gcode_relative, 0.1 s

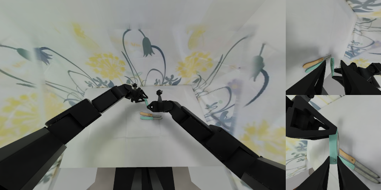R 424 -26 114, 23 68 -70, 22 -73 -64, 19. L 491 3 111, -2 -77 -63, 19 -63 76, 39. Base. Camera 223 23 641, 49 -1 -87, 0 -100 1

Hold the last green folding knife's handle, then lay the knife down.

T1 G91 G1 X0.0 Y0.0 Z0.0 A0.0 B0.0 C0.0 S0.0
T2 G91 G1 X0.8 Y0.4 Z-0.9 A0.2 B-0.3 C0.3 S19.2
